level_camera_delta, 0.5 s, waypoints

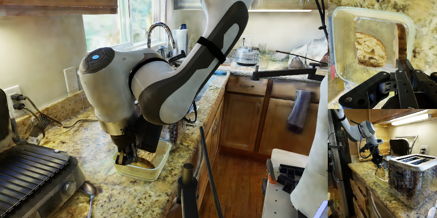R -87 394 529, 10 92 39, -23 40 -89, 7. Camera 482, 0 41 91, 100 0 0

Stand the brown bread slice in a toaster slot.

R495417485495501500501
